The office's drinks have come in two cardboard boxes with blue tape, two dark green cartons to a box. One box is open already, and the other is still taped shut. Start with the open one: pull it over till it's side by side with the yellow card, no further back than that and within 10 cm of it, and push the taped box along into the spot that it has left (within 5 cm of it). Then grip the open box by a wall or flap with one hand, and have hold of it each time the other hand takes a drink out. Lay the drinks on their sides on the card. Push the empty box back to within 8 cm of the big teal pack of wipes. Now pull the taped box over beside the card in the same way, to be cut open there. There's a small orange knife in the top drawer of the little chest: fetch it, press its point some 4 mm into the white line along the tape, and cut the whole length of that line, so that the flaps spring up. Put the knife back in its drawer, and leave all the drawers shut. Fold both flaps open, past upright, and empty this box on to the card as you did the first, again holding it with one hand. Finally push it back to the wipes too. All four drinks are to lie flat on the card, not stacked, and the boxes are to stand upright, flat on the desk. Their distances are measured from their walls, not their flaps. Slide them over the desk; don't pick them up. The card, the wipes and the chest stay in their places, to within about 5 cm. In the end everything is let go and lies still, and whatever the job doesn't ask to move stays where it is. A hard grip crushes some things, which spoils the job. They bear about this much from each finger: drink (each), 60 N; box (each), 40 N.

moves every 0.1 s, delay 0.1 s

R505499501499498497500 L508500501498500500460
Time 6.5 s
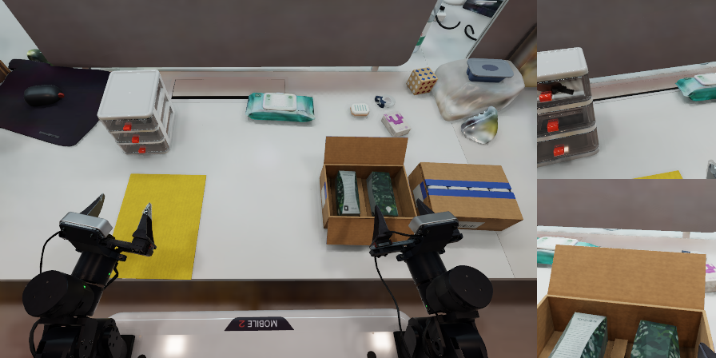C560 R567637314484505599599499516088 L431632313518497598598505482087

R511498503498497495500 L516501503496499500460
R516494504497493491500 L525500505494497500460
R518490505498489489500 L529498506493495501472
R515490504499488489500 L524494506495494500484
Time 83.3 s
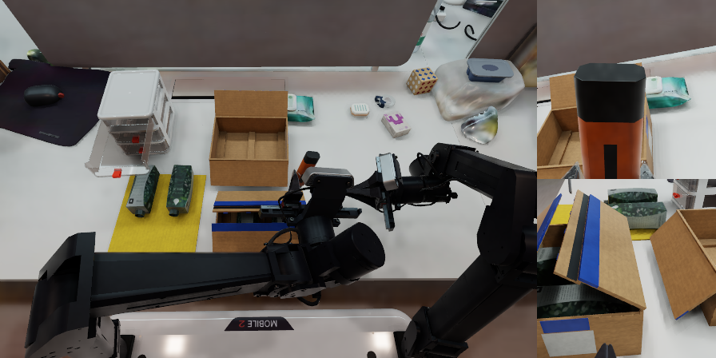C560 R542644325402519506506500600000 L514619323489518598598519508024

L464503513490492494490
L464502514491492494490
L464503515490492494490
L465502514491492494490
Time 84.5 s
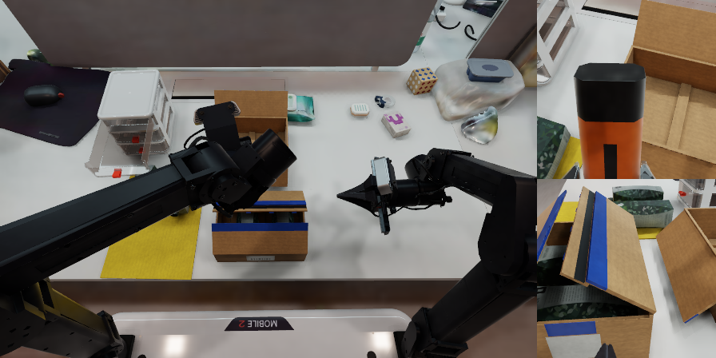C560 R538646322402521504504499600000 L475621339472558577594500534024

R476514489501497496500 L466504512490493495490
R477514492500498496500 L466505511490493496490
R477513493500498496500 L466506511489494496490
R477512495500499496500 L466506510490494496490
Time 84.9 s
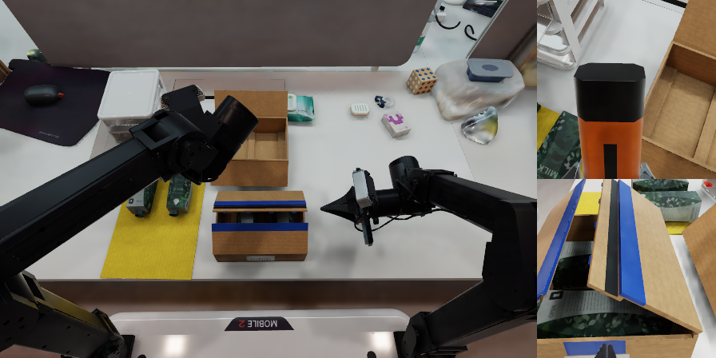C560 R529651316403524499499500600000 L461622344471570566590497544024

R479510499501500497500 L466505510490494496490
R479508502 L466506510489494495490
R481506504 L466507510489494496490
R483502507 L467510509488494496490
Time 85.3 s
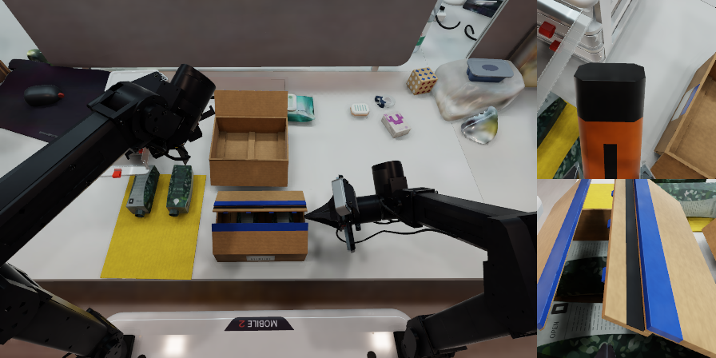C560 R520654314404527497497500600000 L448623348471579554584494553024

R486498510 L466511509488494496490
R487498510 L467510508488495496490
R492493514 L467510508488495495490
R495487519 L466510507487494494490
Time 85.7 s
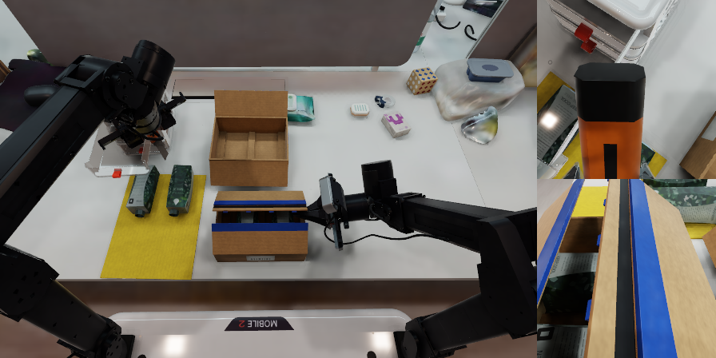C560 R516653317404527498498500600000 L435625352474587541579495561024

R497486519 L467510506488494495490
R499488518 L467511505487494495490
R500486520 L467512506487495494490
R500486520 L468512504487495495490
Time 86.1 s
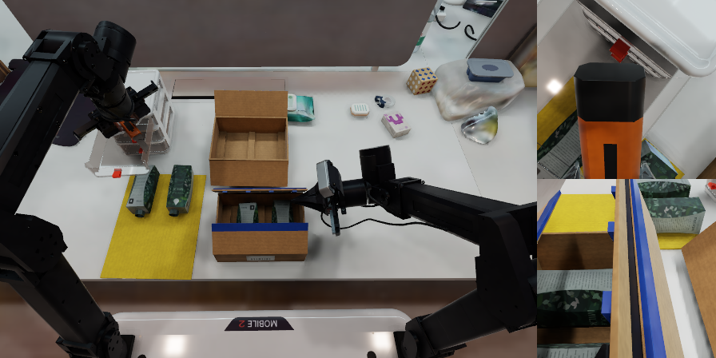C560 R515649324404528499500502600000 L421627356479594527571496570024

R500488524 L475511501489496496490
R499489530503498501500 L480510500490497496490
R499494532503498502500 L489512499492499496490
R499499531503498502500 L495515496493500497490
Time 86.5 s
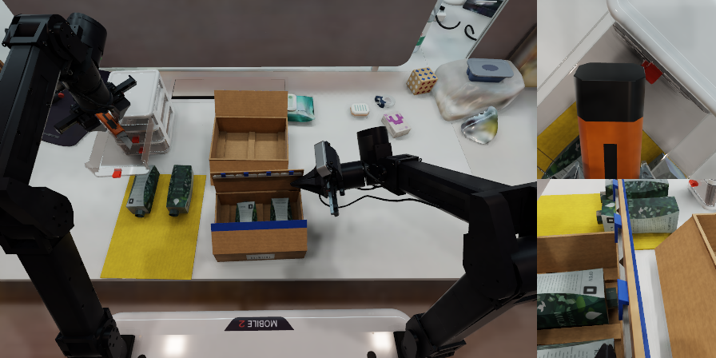C560 R515647335404530499500503600000 L412630358483597517567499574024

R499502523503499502500 L501522496492501495490
R500503517503500501500 L502530497490501492490
R503499505500499500530 L501535497489501491490
R505495496498499498530 L501534497489501491490
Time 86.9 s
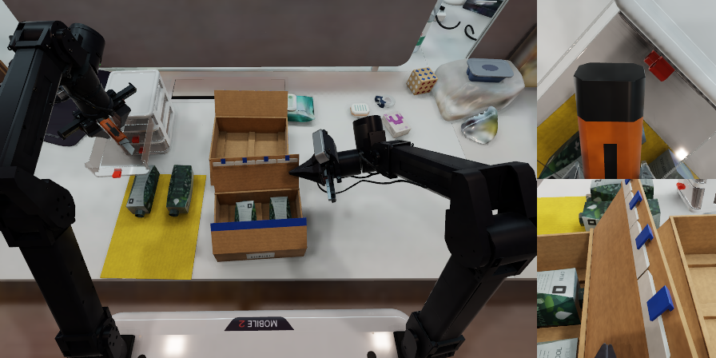C560 R515648340404528497498504600009 L413639357492599508567500574024

R510491482491498496520 L502528498491501493490
R514488474487498494500 L501524497492501494490
R515489469483497493500 L501515496494501496490
R514492468482497492500 L500511496496501497490
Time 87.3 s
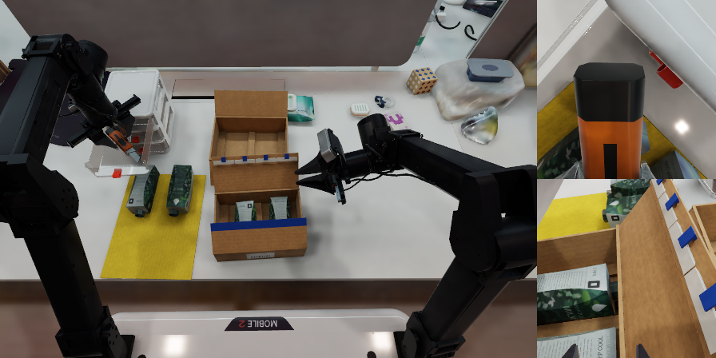C560 R519644332406532489496521598028 L413647357500600500567500574024

R511497470482497492500 L501507496497501499490
R509501473482496492500 L500505497497501499490
R507503475482496492500 L500503497498501500514
R507505475481496492500 L500503497498501500514
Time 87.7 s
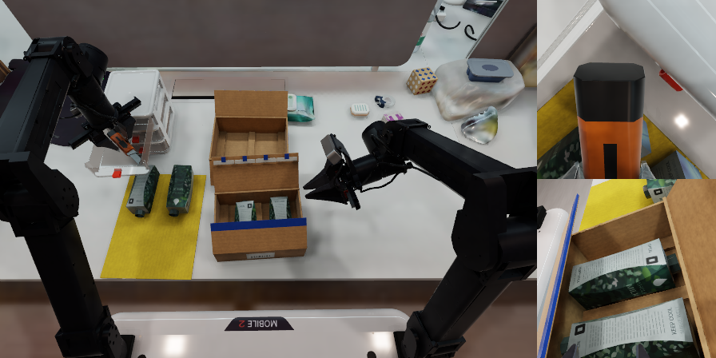C560 R523644322410537477495544590028 L413647357501600500567499574025

R507505476481496492500 L500504496497501500512
R506505476481496492500 L500503497
R504505477482496492500 L500493497500501502500
R501505481485497493500 L500485498503500505500
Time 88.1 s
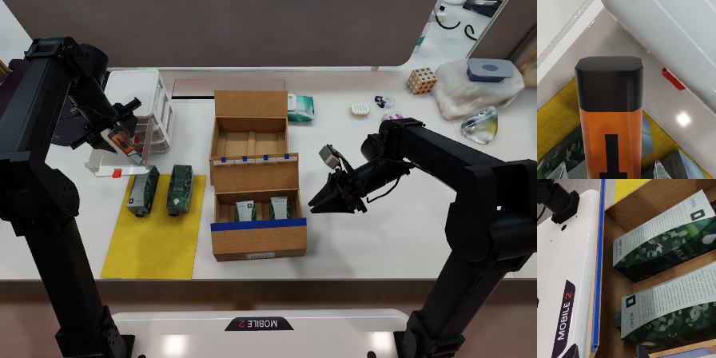C560 R525645314415538464496564576028 L413648357501600498568501574037

R500505485488497495500 L499481499505500506500
R500505490491498496500 L499481500505500505500
R501504493494499497500 L499485500504500504500
R501503495496499498500 L498488500503499504500
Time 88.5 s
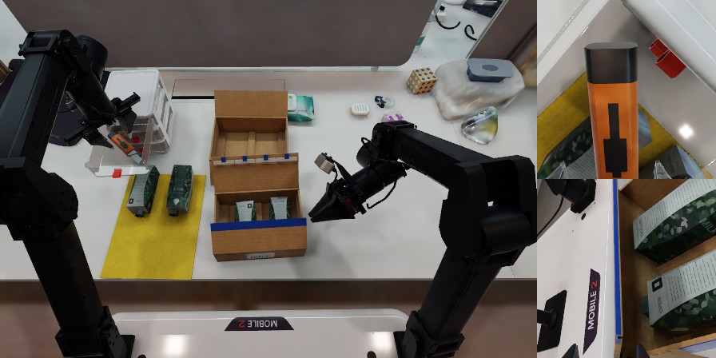C560 R524646310417537458498573569028 L413642357495600504568501573037

R501503496497499498500 L499488500503499504500
R501502496497499498500 L499489499503499504500
R501502496498499498500 L499490499503499504500
R501502495497499498500 L498490500503499504500
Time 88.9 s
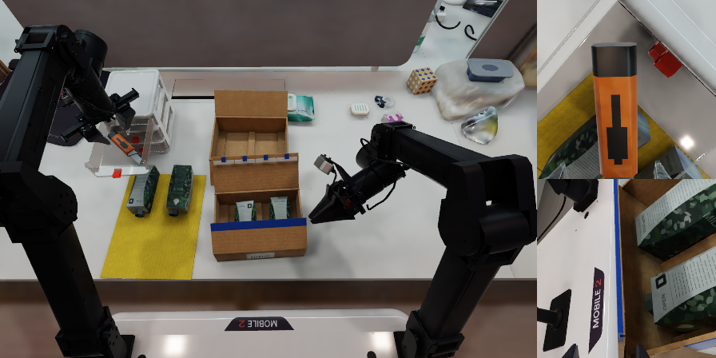C560 R524646310417537457499574567028 L413638357491599507568501573037

R501503496498499498500 L499492501503499503500
R501502497 L499495500
R501502497 L499496500
R501502497 L499498501
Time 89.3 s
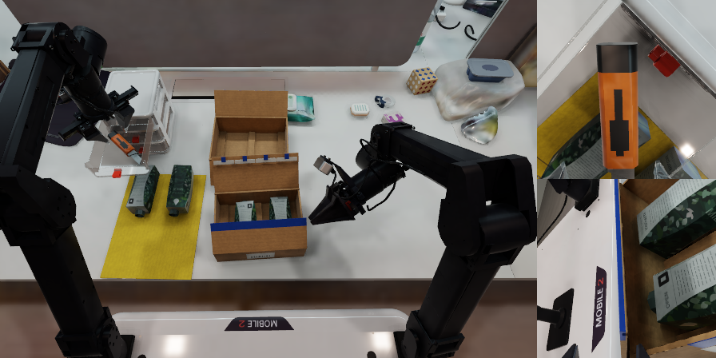C560 R524646309418537457499575566028 L413636356489599509568501573037

R501502498 L499499501
L498499501
L499498501
hold
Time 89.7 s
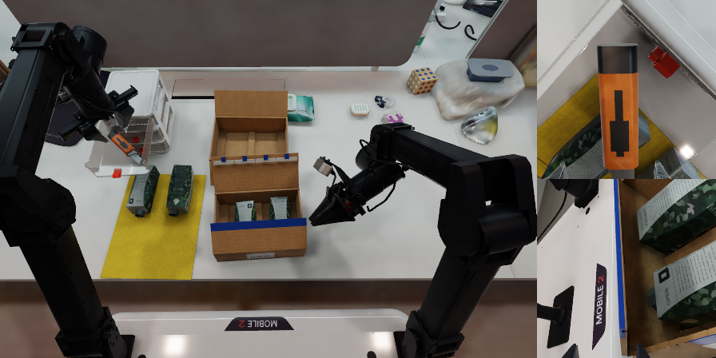C560 R525647309418537456499576566028 L413636357489599509568501574037

hold
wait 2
R497500505503496500500 L500500496501503501500
R494501511506492501500 L500500492502506501500
R487505502503494501494 L501499487506511503500
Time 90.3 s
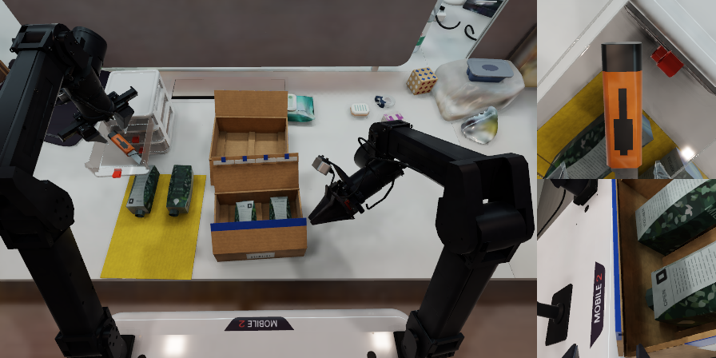C560 R523647311420539454496573568028 L413636355488599510569501572037

R483508491499497500494 L501499483509515504500
R479509488497500500500 L502498482511518504500
R477508490 L502498482512519505500
R485503496499502502492 L502499482511519505500
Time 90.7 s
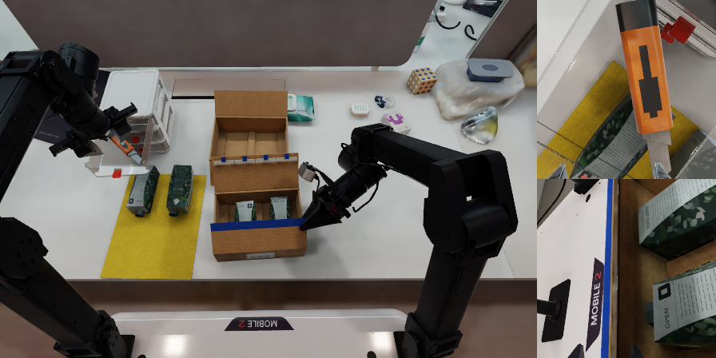C560 R517651306423539450495576565023 L414636345487596524582497557037

R493499501500502502492 L502499482511520505500
R498497503500502502487 L502499482511520505500
R498498503500501502489 L503499482511520504500
R498496501504501502491 L503501483511519504500
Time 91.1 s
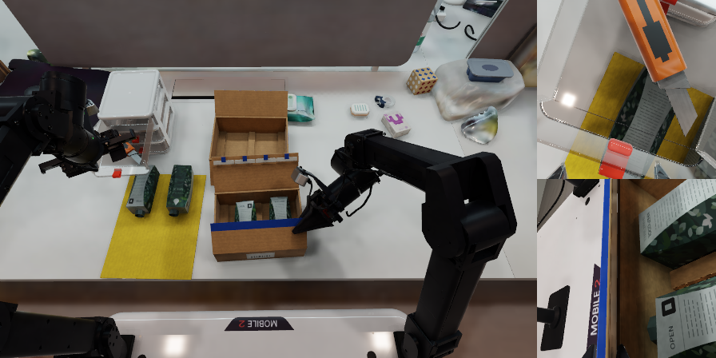C560 R515652306423538450495576565004 L414635336488591539593497536037

R499496500507501502495 L504504484511519505500
R499494498514501502500 L503516493510519505500
R499493497518501503500 L503526501510518504500
R499493496521501503496 L502526516508514503500
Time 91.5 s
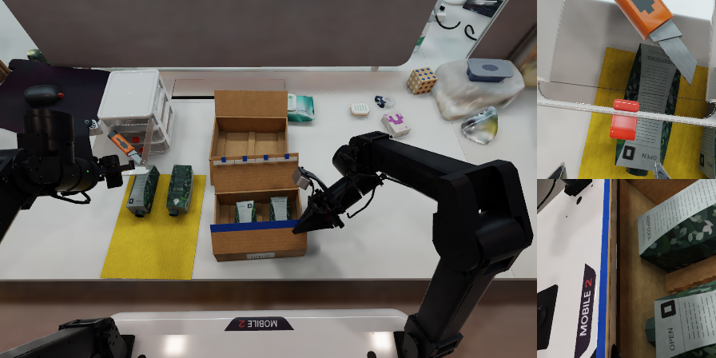C560 R515651304422545456494564576004 L415641330493586551599500515037

R498493495521501503496 L501519527507510502500
R498493495521501503496 L500509538505506501500
R498494495521500503496 L500504540502503500500
R498495497513500502496 L501499529502502499500
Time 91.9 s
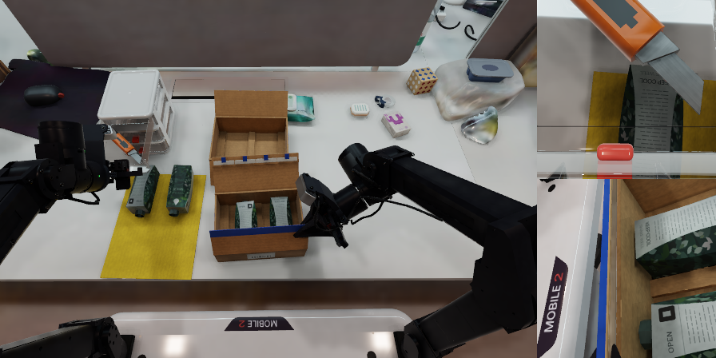C560 R516649302421553470493540591004 L414647340495584554600501507037

R498495497513500502496 L501497530503502499500
R498495495516500503496 L501498536
R498495496513500502496 L501499530
R498495497513500503496 L501499530
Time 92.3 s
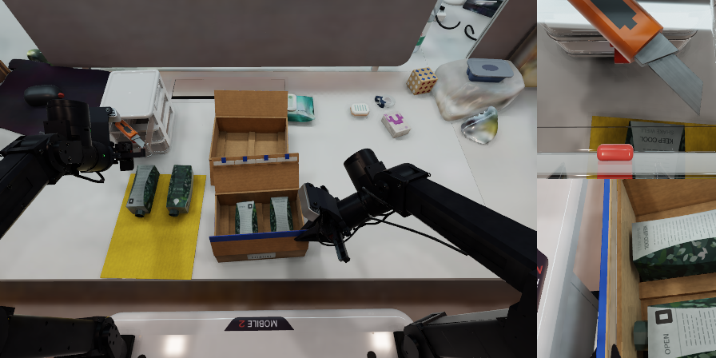C560 R516649299421557480493524597004 L414647351495583555600501507037

R498496495517500503496 L501499536
R497495497514500503496 L501499529
R497496497515500503496 L501500527
R497496496519500503496 L501500532
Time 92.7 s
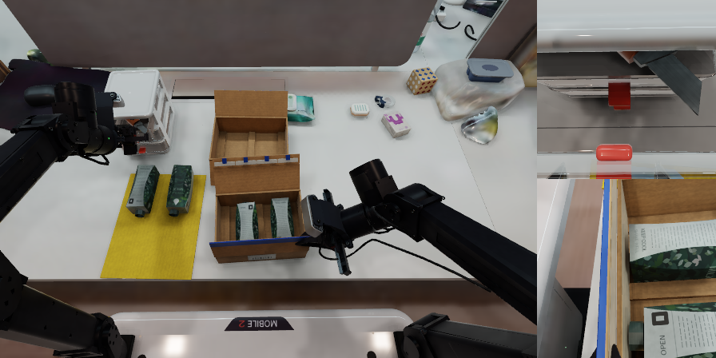C560 R516649297420559490493507600004 L413647361496583555600501506037

R497496495522500503496 L501500532
R497497495522499503496 L501501525
R497498495523499503496 L501501516
R497498495523499503496 L502501511
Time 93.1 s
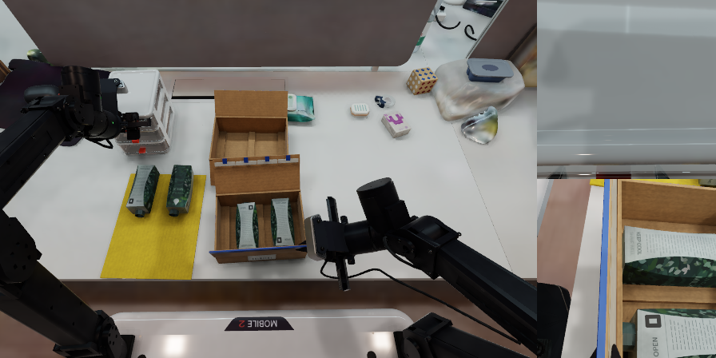C560 R517649294419558506493479598004 L413647370496583556600501506037

R497499495523499503496 L502497499
R497499495523499503496 L502493490
R497499496521499503496 L505489477
R497499497520499503496 L507487469
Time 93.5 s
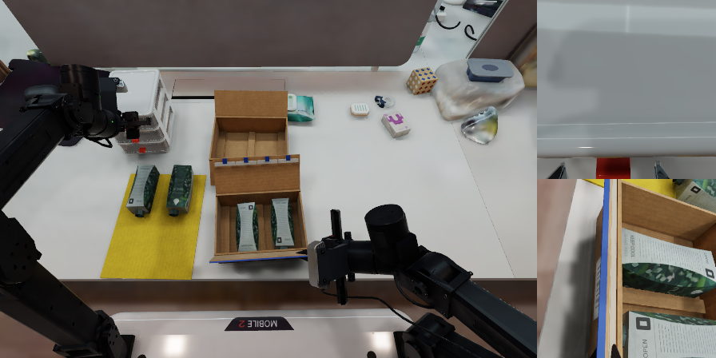C560 R517650291417552521493454588004 L413644366496583556600501506037

R497499498516499503496 L507489472499500499500
R497499498516499502496 L514494475497500499530
R497498498517499503496 L522498473495500499530
R497498499516499502496 L524500475495501499518
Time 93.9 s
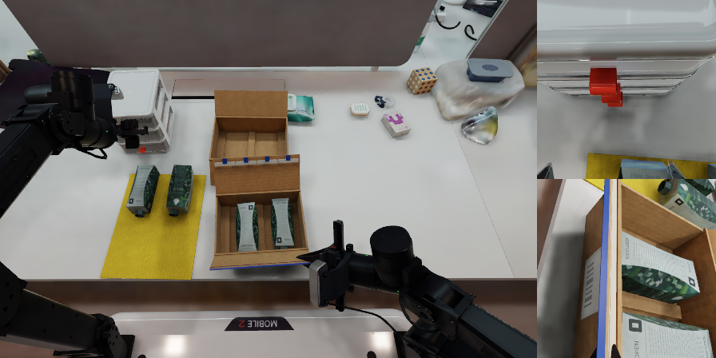C560 R517651290416545530494437578004 L418640356496584554600501506064

R497497500512499502496 L525501477495500499500
R497497500510499502496 L526503477495499499500
R498497500509500502496 L527503476495499499500
R498496500507500502496 L528502476494499499500
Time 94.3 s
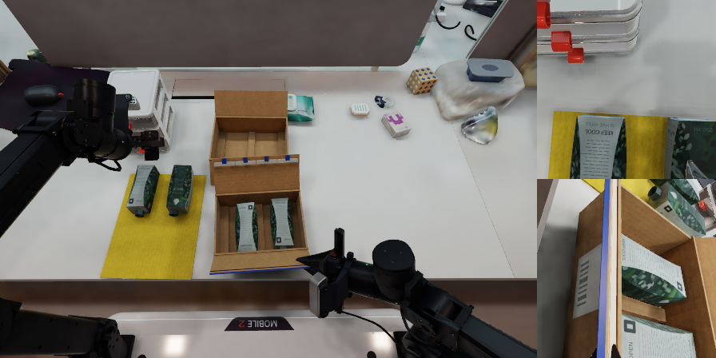C560 R517652289416541535494429570004 L429640347497587549600501505067

R498495501504500502496 L528502476494499499500
R498495502 L527503477494499499500
R498495502 L527503477494499499500
R498495502 L527503476494498500500
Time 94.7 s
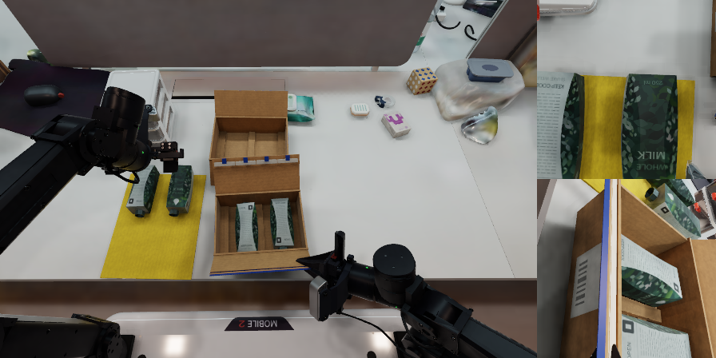C560 R517652289416540536494428569004 L440640338498590543600500505067

R498495502 L527503477494498500500
R498495501 L528503479495499499500
R498495501 L530504481495499499500
R498496501 L530505483495498500500
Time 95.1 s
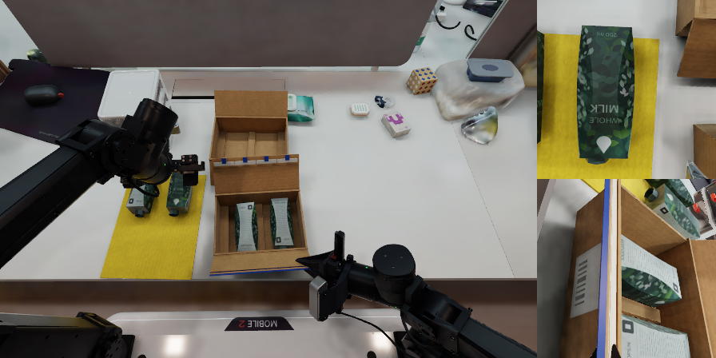C560 R517652289416540536494427568004 L451640330498593537600500505067

R499496501 L531507484496498500500
R499496501 L531508484496498500500
R499497501 L530508485496498500500
R499497501 L531508485495498500500
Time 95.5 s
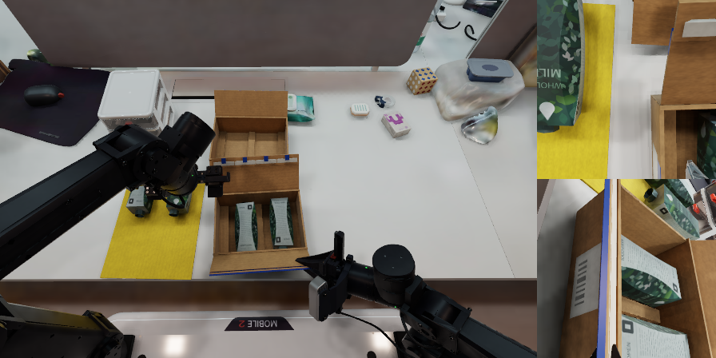C560 R516652289416540536494427568004 L464642324498594533600500505067

R499497500 L532508485495499500500
R499498500 L531508486496499500500
R499498500 L528508486496499501500
R499498500 L524507488497498501500
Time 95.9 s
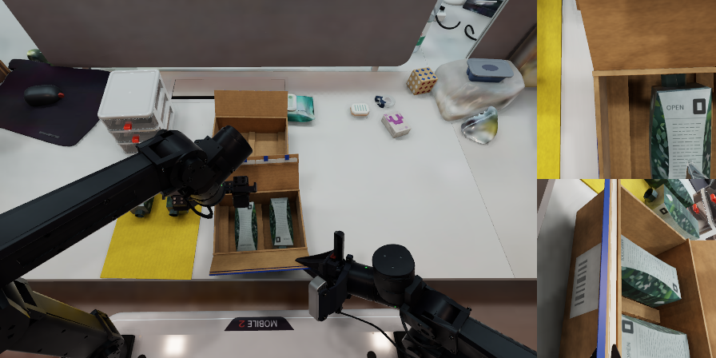C560 R516652289416540536495427568004 L477644318499596528600500505067

R500498500 L519507490497498501500
R500498500 L515506493
L512505494
L507504496498500501500
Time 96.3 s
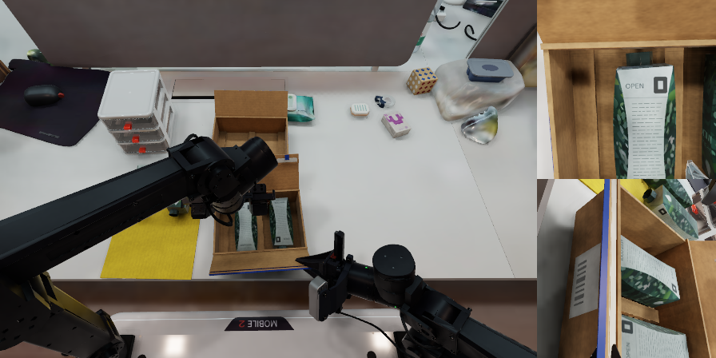C560 R516652289416540536495427568004 L483646315498597526600500506067

L506503496
L507504496
L507504496
L507504496498499500500
